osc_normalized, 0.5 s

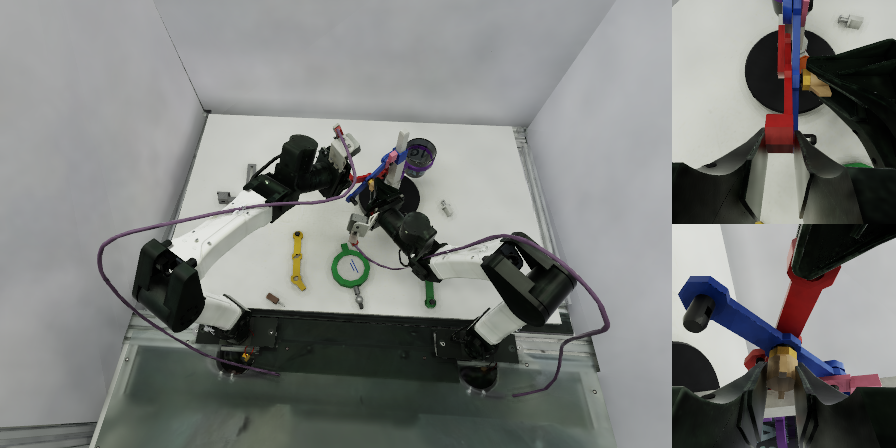R 351 -30 192, 78 63 1, 14 -20 97, 22. L 338 46 232, 57 -70 -43, -78 -63 -1, 20. Camera -159 42 930, 47 3 -88, 6 -100 0

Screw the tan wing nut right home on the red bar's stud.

[-0.002, -0.001, 0.000, 0.023, 0.013, 0.001, 1.00, 0.000, 0.000, 0.000, 0.000, 0.000, 0.000, 1.00]
